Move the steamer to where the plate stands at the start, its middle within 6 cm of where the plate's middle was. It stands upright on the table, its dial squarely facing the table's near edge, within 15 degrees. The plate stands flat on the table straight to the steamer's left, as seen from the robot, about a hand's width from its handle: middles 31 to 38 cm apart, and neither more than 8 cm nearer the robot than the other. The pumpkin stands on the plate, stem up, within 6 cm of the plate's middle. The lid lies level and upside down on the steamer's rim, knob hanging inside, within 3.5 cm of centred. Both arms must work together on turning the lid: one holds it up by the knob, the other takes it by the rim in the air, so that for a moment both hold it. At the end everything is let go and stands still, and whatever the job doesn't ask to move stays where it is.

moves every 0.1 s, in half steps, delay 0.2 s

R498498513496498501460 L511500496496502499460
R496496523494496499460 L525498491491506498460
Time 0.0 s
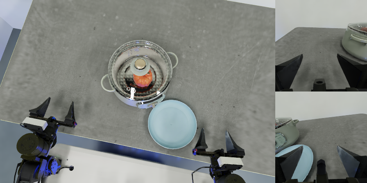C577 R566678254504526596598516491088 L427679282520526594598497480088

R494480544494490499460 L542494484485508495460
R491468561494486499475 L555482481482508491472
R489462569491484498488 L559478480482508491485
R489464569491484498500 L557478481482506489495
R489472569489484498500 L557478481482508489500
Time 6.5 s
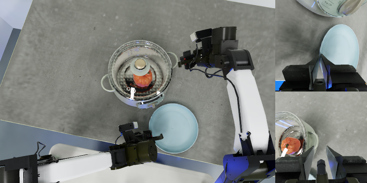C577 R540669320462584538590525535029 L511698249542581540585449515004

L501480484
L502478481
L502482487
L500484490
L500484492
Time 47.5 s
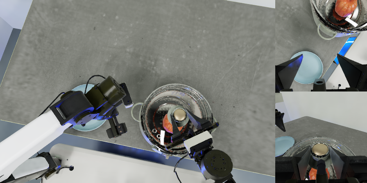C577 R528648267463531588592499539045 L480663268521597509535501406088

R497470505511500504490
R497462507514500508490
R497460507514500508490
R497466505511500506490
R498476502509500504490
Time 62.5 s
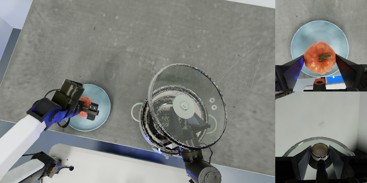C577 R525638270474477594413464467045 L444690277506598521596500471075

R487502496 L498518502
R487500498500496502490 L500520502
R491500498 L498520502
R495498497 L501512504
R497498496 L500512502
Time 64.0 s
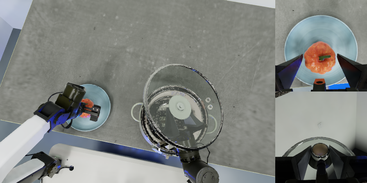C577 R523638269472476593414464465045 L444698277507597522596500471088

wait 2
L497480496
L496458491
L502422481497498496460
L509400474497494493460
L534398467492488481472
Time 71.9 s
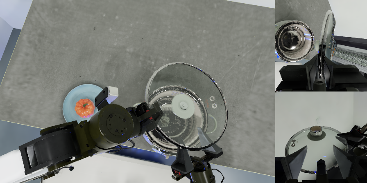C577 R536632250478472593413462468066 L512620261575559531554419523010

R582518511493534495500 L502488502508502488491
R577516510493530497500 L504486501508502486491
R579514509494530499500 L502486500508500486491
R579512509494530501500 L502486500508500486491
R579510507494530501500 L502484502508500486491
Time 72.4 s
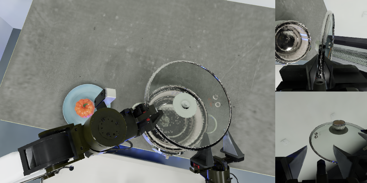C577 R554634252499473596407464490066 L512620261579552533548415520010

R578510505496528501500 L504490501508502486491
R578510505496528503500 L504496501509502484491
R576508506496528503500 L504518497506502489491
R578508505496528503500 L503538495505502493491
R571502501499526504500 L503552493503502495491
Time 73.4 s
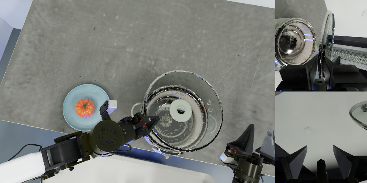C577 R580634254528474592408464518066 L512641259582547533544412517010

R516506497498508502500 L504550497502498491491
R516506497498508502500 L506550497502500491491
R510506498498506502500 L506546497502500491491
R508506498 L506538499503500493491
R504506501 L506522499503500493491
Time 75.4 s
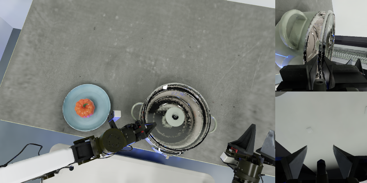C577 R581635254531475592409463521066 L513669258584542534539409516010

L498506498
L500504498
L500504498
L500504500
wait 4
L502500500497500507514
L504498499494500513512
L502504502493500518508
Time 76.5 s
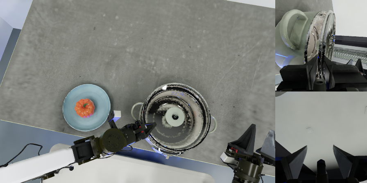C577 R581635254531475592409463521066 L513669258583543534540410516012

L498518500490500522500
L487518494491500518500
L476510490494498513500
L460504485496498509500
L452502485496498509500
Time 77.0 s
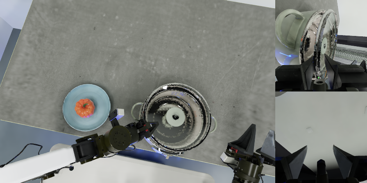C577 R581635254531475592409463521066 L513667257579552532548414518021

L448506482494498511500
L447510480494498513500
L450500481494496513520
L452484485496496511520
L455470488496496511511
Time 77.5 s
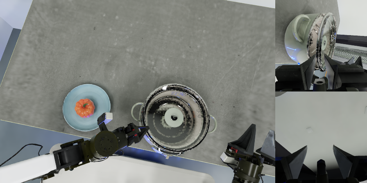C577 R581635254531475592409463521066 L504662253579552531549415519030

L457472488495496515500
L468498492493496518500
L477526496493496518500
L482542499493498518500
L484538499495498515500
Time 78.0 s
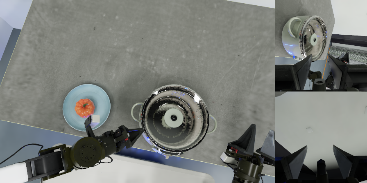C577 R581635254531475592409463521066 L499649251580550532546413519041

L483536497495498515500
L485536497495498515500
L487528498496498511500
L492516500497498507500
L496508501
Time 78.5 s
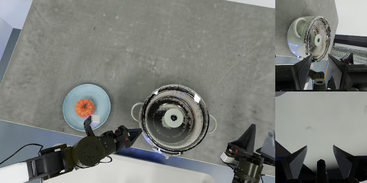C577 R581635254531475592409463521066 L498653251577555531551417521041

L498504500
hold
hold
hold
hold
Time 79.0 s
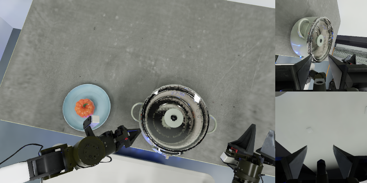C577 R581635254531475592409463521066 L497654251577556532552417521041

hold
hold
hold
hold
hold
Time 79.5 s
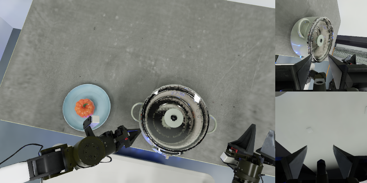C577 R581635254531475592409463521066 L497654251577556532552417521041

hold
hold
hold
hold
hold
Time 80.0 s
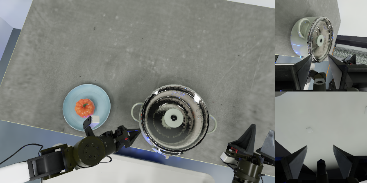C577 R581635254531475592409463521066 L497654251577556532552417521041

done
